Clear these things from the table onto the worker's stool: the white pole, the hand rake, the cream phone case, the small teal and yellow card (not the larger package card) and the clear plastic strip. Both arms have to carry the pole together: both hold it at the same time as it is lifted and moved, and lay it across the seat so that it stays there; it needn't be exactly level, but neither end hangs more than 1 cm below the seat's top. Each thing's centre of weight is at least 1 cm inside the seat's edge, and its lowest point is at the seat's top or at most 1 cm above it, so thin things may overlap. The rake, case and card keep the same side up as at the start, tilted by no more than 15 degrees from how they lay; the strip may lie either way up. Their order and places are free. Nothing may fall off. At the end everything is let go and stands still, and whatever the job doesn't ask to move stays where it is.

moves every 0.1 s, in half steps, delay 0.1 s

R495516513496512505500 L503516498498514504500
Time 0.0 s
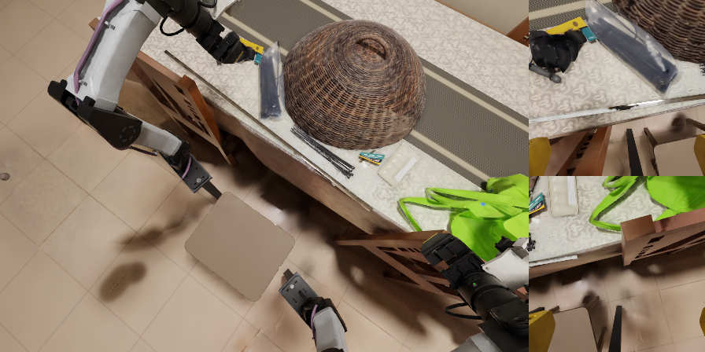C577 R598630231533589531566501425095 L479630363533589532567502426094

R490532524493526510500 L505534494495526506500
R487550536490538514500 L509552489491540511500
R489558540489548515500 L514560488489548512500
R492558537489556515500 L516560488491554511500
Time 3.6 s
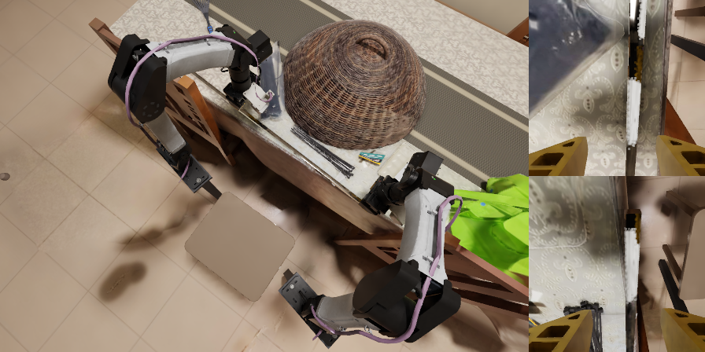C577 R581687274487598513435501424045 L488686355502600502436503423045

R490508493495500503500 L489506488495502506500
R491504494 L491502491
R494502495 L494500495
R495502493
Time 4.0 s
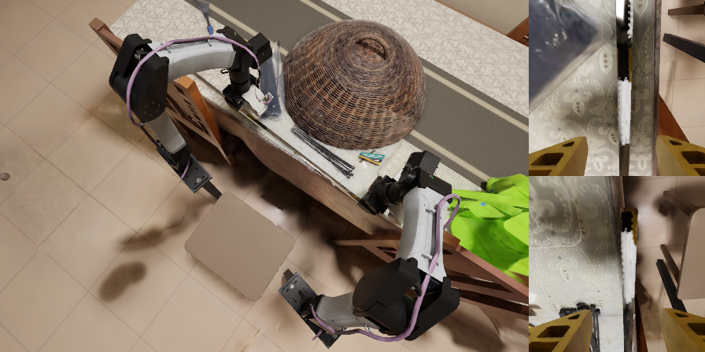C577 R580687274486598511435500424045 L486687353499600500436499424045

R497502495
R498502497
hold
hold
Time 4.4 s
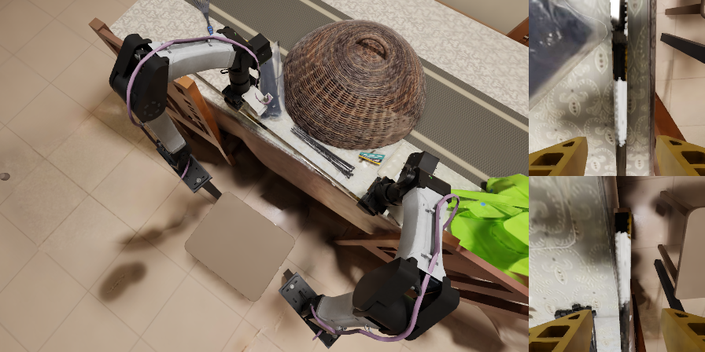C577 R580688273486598510435498424044 L486687353498600499435498424045

hold
R500504500 L501504502
R500508500 L501510502
R500522500 L501524502
R501532504 L501540502
R503542508 L502550503
R505544514 L505552507
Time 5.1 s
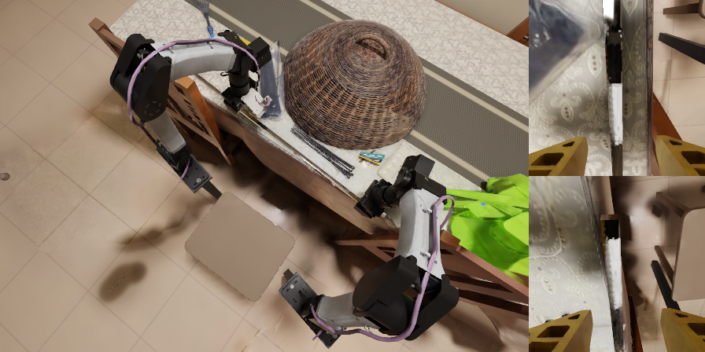C577 R579691271484598508435496424044 L485691352497600498436497424045

R506536515 L510538510505498494500
R509530516 L512532514507498493500
R509524516505500497500 L513526515507498493500
R509524513 L512526514505498494500
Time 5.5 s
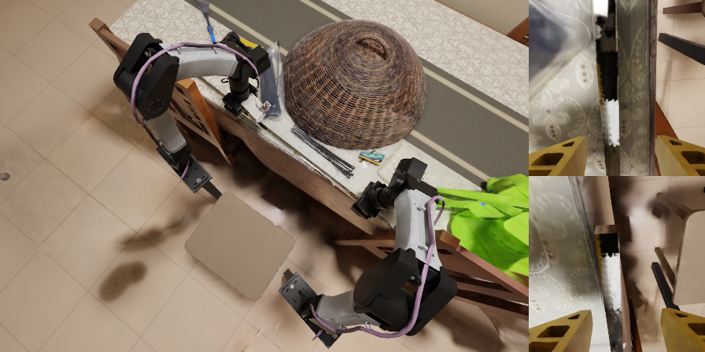C577 R579697271485598508435496424044 L485697352497600498435497424045

R508520511 L508522511
R507518510 L508520511
R508518511 L507520510
R507520510 L507520510
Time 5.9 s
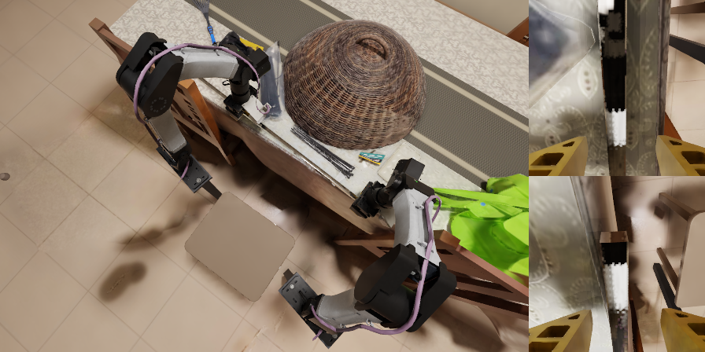C577 R579700272485598509435497424044 L485700352498600499435498424045

R507518510 L506518508
R506516508 L506516508
R506510508 L506512508
R505506507 L505508507
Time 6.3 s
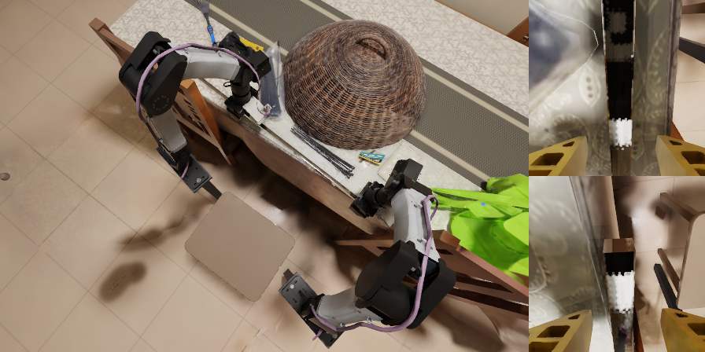C577 R579702272485598509435497424044 L486702353499600500435499424045

R505504507 L503506505
R505504507 L503506505
R503504505 L503506505
R502504503 L501506504
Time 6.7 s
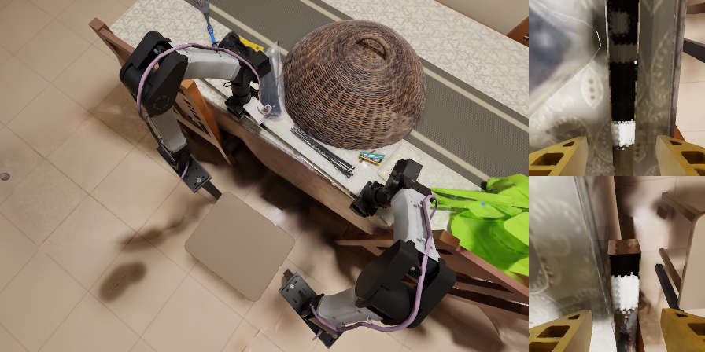C577 R580702273485598510435498424044 L486702353499600500435499424045

L502504503
hold
hold
hold
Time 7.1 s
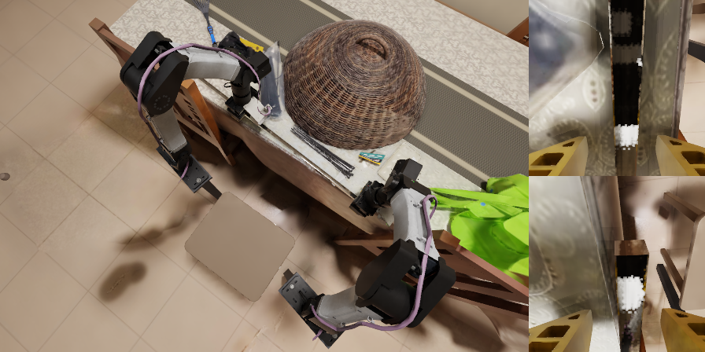C577 R580703273486598510435498424044 L486703353499600500435500424045

hold
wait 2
R500500500500500500494 L500500500500500500494
R500500500500500500494 L500500500498500501494
R500500500500500500488 L500500500498500501488
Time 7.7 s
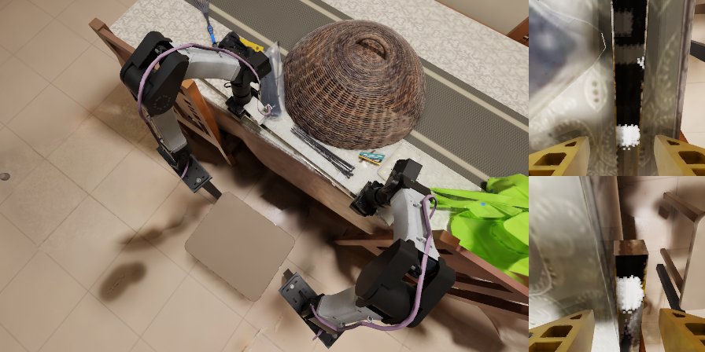C577 R580703273486598510435498424041 L486703353500600501435500424041

R500500500500500500488 L500500500500500500488
R500500500500500500488 L500500500500500500488
R500500500500500500488 L500500500500500500488
R500500500500500500488 L500500500500500500488
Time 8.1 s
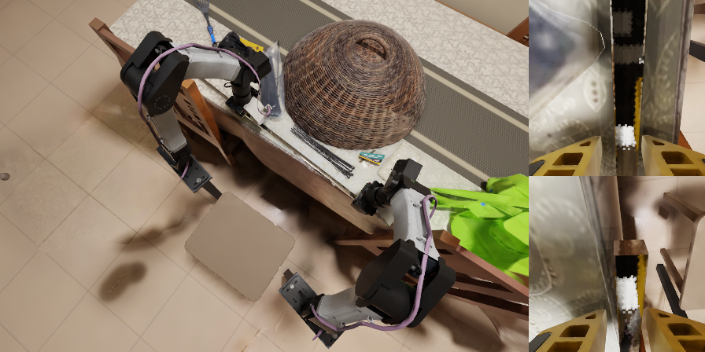C577 R580703273486598510435498424023 L486703353499600500435500424024

R500500500500500500489 L500500500500500500488
R500500500500500500491 L500500500500500500491
R500500500500500500493 L500500500500500500493
R500500500500500500495 L500500500500500500495
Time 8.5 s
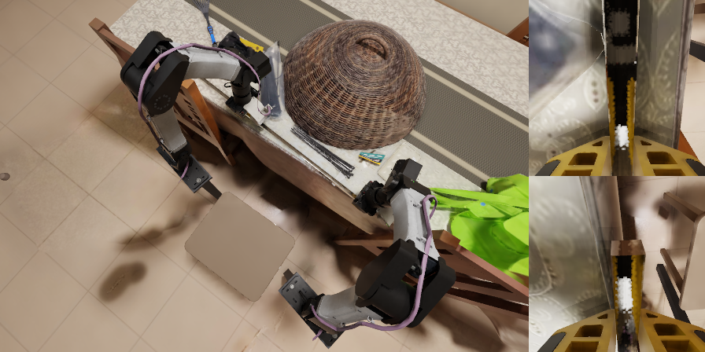C577 R580703273486598510435498424013 L486703353499600500435500424013

R500500500500500500495 L500500500500500500495
R500500500500500500504 L500500500500500500504
hold
hold
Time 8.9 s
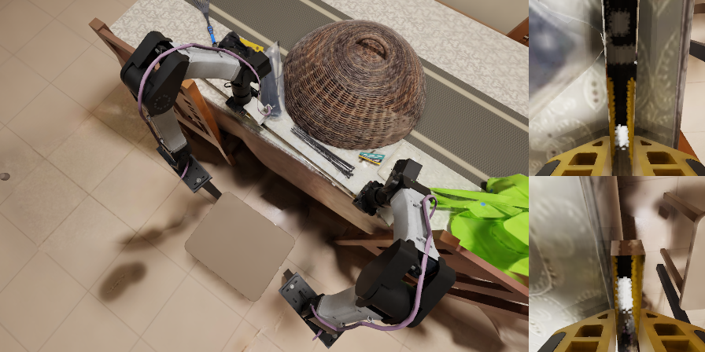C577 R580703273486598510435498424013 L486703353499600500435500424012

hold
R496460488 L502460496500502500500
R492422479500504500500 L505422494500504500500
R484388453502508499500 L505390479502508499500
R481362435505510497500 L509368471505510494500
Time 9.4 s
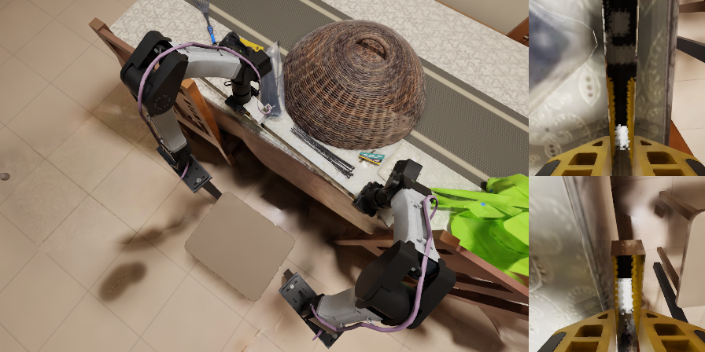C577 R578700272484598509434496425013 L486699353497600499434497425012

R476362417507512495500 L505368452507510493500
R464380401503512498500 L496380439504510495500
R458398392501512502500 L490396431502508499500
R457402391501512502500 L489400429502508499500
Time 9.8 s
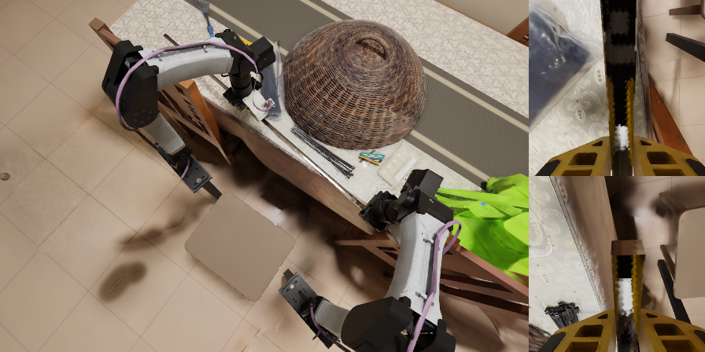C577 R576681260490599513430502429013 L488681347502600502430503429013

R460406388503512500500 L494404426502510499500
R460410388503512500500 L497406423503510498500
R467428394503510500500 L501422426503508498500
R471442403503508500500 L503436432503506498500
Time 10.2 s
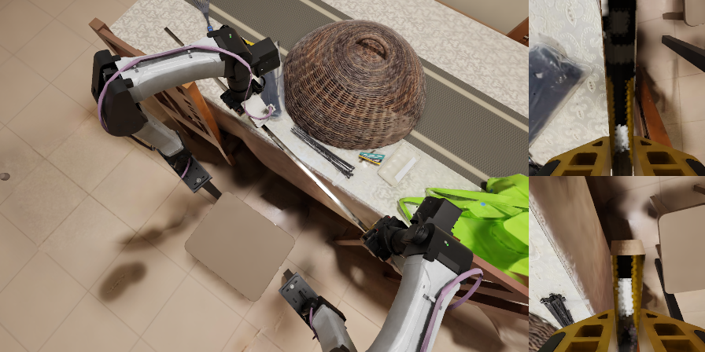C577 R571667244492599515425504434013 L490668336503600503425505434013

R475456412504508502500 L506448439503506498500
R486476414504508502500 L520466442502506496500
R498490413506508501500 L534480441504508495500
R504502416507508500500 L542492446504508495500
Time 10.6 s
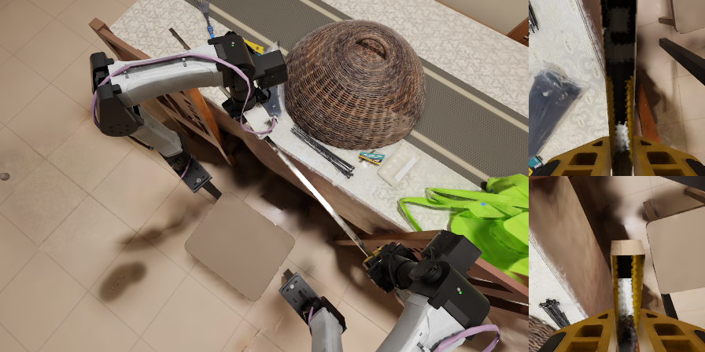C577 R569661229494599515422504438013 L493663326503600504421505438013

R513516425504508499500 L553508453504508495500
R523526435506506498500 L560522460503506493500
R530534442505506497500 L563528465504506492500
R538538446507504495500 L568534464504504492500
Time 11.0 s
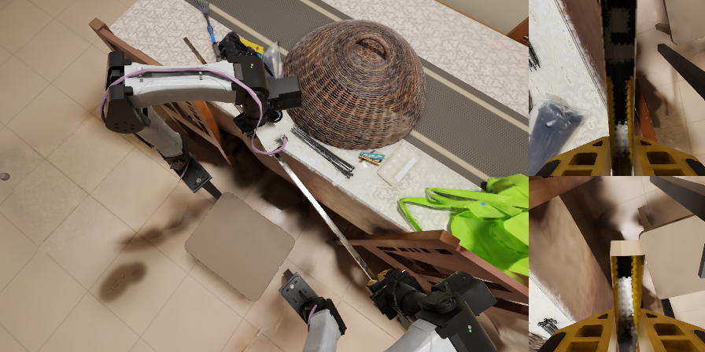C577 R571665216492599515418503442013 L500667316502600503418503443013

R542540448507504493500 L568536464503504490500
R544542452507502493500 L567536463503504490500
R546540448507502493500 L563534458504502492500
R548536444505500494500 L562530449504500492500
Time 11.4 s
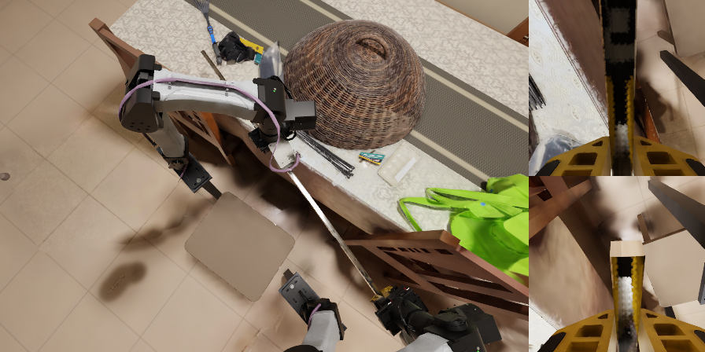C577 R577673206492598516416502446013 L509675309502600502416503446013

R547532442505500494500 L560526446504500492500
R545530439505498494500 L553522440504498492500
R543526436505498494500 L547520435504498492500
R540524432504498492500 L542518431504496492500
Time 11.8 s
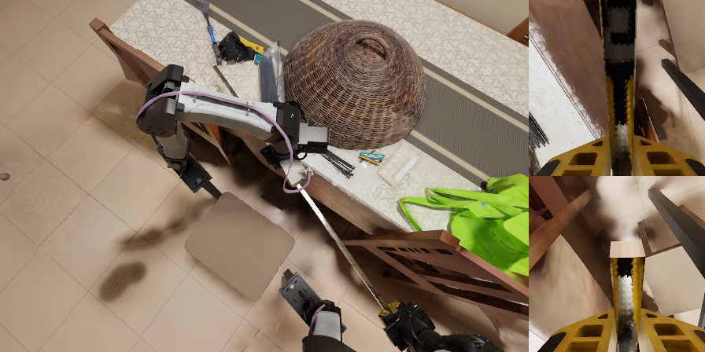C577 R583680196492598517416502446013 L517682299502600502416503446012

R539522433503496493500 L534518427503496493500
R539520433503494493500 L530518425503494493500
R540518432501494494500 L526518423503492493500
R541522437501492494500 L523526422503490493500
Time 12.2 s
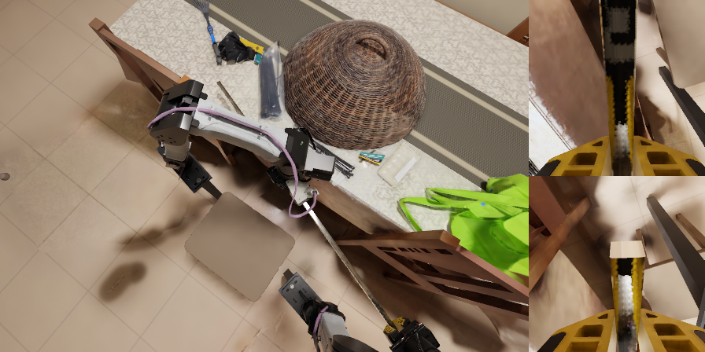C577 R588686184491598518416502445013 L520687287501600503416503445012

R540528442501490494500 L517532424501490494500
R536532447501490494500 L512536428501490494500
R532538455501490494500 L504544433501488494500
R529544465501488494500 L501552438501488494500
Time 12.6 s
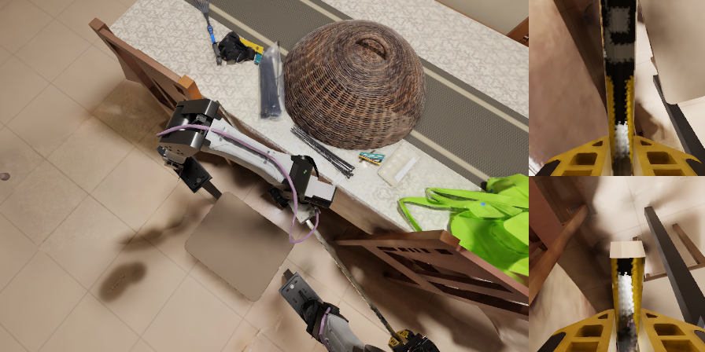C577 R593694175490598517419502442013 L521694275500600503419502442012

R528548470499488496500 L497558443501488494500
R520558476499488496500 L490570451498488494500
R511564480499490496500 L484576457498488494500
R503568483498492497500 L482578464499490496500
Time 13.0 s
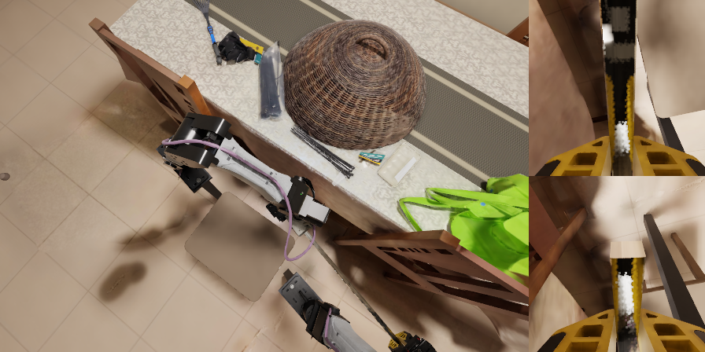C577 R596704172489598517422502437013 L518704267500600504422503437013

R494572485498494497500 L483580473498492497500
R488576486 L482582478498494497500
R485576489498496497500 L480582482498496497500
R481576491 L480582485497496495500
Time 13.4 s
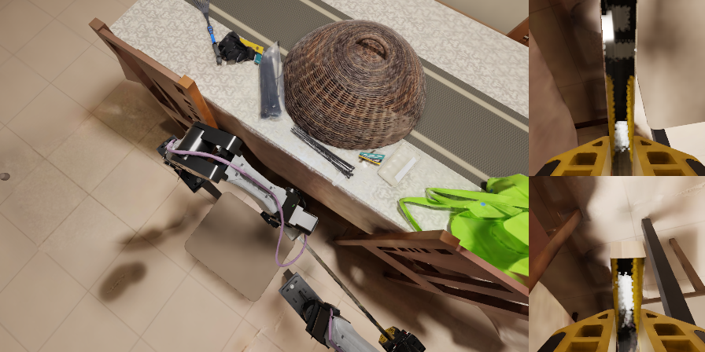C577 R594716171488598516424502435013 L514717263499600504424502435013

R481578491498498497500 L480584489497496495500
R477576492 L480582492497498495500
R479578491497498500500 L481584491497498495500
R479578491 L481584491497498495500
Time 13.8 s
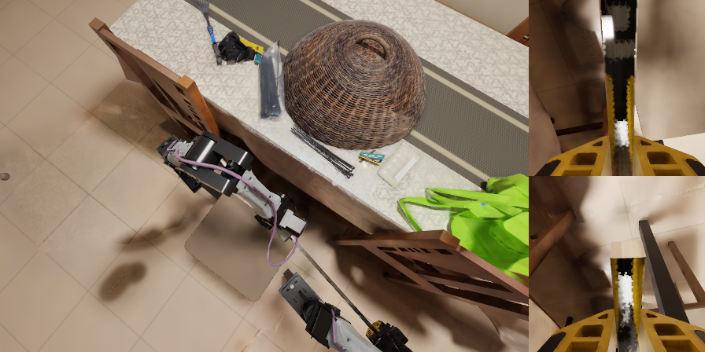C577 R590730171488598516425501434013 L509730263499600504425502434013

R479578491 L483582493497498495500
R477578492 L481582494497498495500
R477578492 L481584494497498495500
R480578492 L481582491497498495500
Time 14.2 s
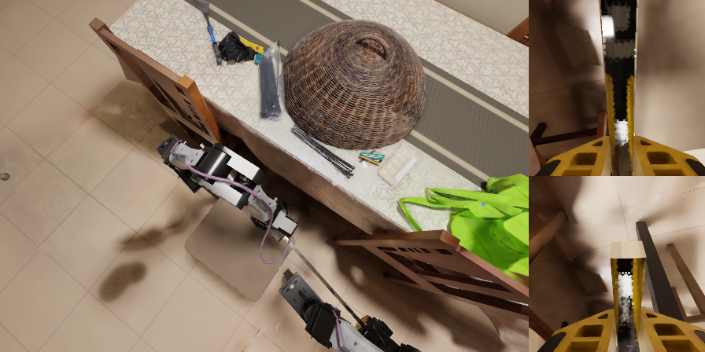C577 R586743171487598515425500434013 L504744263498600503425501434013

R481580491496498498500 L481584491497496495500
R483580493 L481584491497496495500
R484580492 L484582492495496496500
R489578491 L490580490495498496500
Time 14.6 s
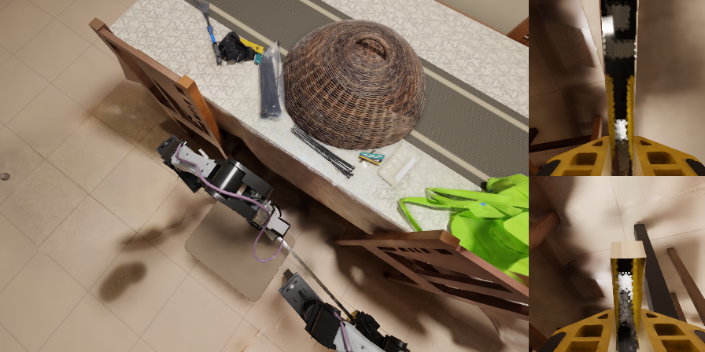C577 R582757171486598515425500433013 L500758263498600503425500434013

R495572489 L496572491
R501562487 L502562489497498495500
R504544488 L505544489497498495500
R506536488 L507536490
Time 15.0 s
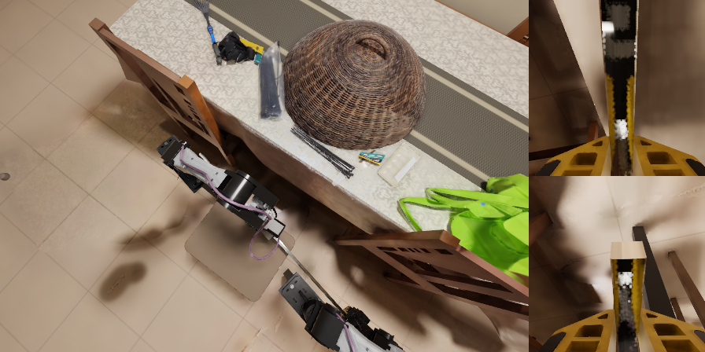C577 R579769172486598515426499433013 L497770263497600502425500434013

R506530488 L509530491
R506528488 L509528491
R506524488 L509522491
R509520489 L510518490
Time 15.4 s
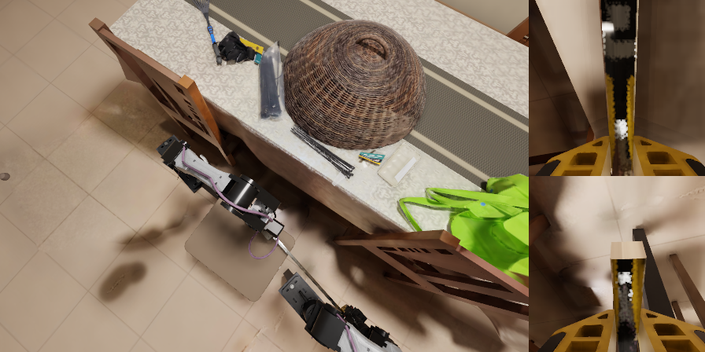C577 R579774172486598515426499433013 L497776263498600502425500434013

R509520489 L510516490
R509520489 L509518491
R507520490 L509518491
R507514490 L509512491
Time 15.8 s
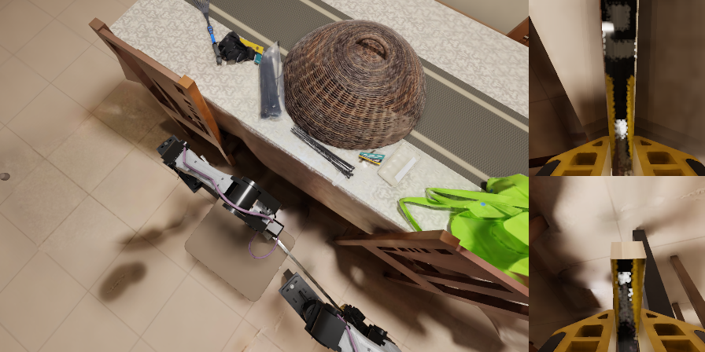C577 R579777172486598515426499433013 L497779263497600502425500434013

R509508489 L509506491
R511502488 L509502491
R511502488 L509500491
R509502489 L509500491
R511502488 L509500491
R507502490 L507500493
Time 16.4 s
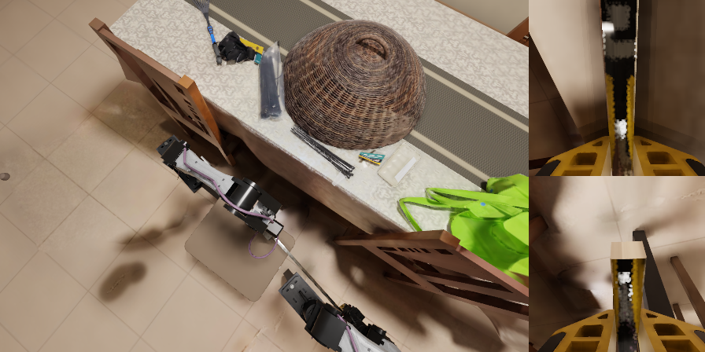C577 R578778171486598515425499433013 L496780263498600502425500434013

R509502491 L507500495
R510502493 L507500495
R509500496 L507500495
R509500496 L507500495
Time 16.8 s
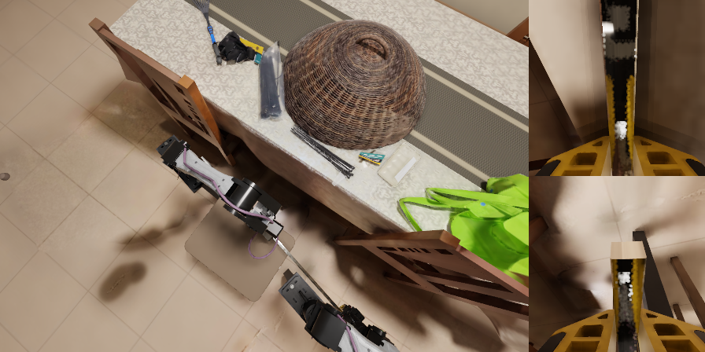C577 R579778171486598515425500433013 L497780262498600502425500434013

R505500497 L505500497
R505500497 L505500497
R505500497 L505500497
R505500497 L505500497
R505500497 L505500497
R503500498 L503500498
L503500498
L503500498
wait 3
R502500499498500501533 L502500499500500500533
R502500499498500501533 L502500499500500500533
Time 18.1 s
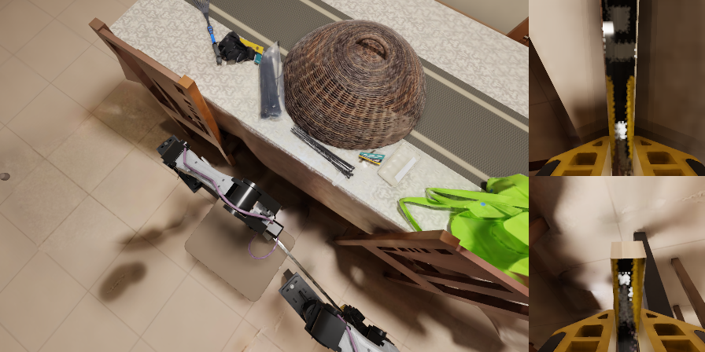C577 R580779170488598514426500433019 L497780262499600501426500433018

R495498503500500503520 L495500503501502502521
R483496510503500508500 L482500513505504507500
R478496513504500509500 L475502517507506510500
R481496511504502509500 L477502516506506508500
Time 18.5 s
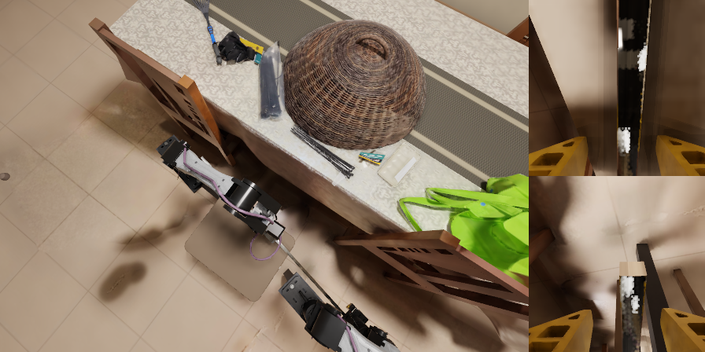C577 R582779169491599512426501433044 L500780259503600498427501431045

R485456510503500508500 L480460517506504508500
R488416511 L484420516503502505500
R498386528 L492382523501492502500
R516380540499500496500 L515360518496480491500
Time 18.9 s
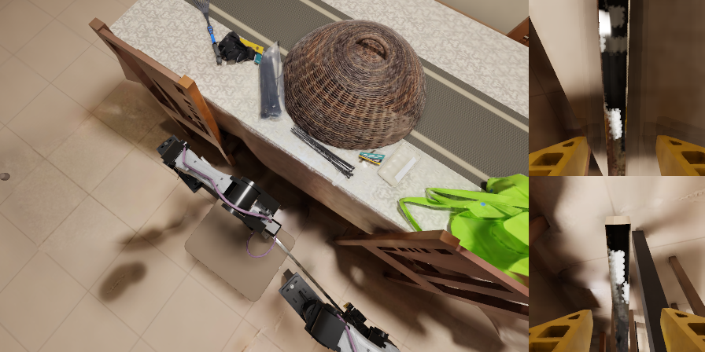C577 R579772171487598514426499433044 L493775265496600503427499432045

R518394571501498494500 L523364535494466487500
R510406594 L509376557495454489500
R506424596507504500500 L497400568497452492500
R508438587509508499500 L493416563500454493500
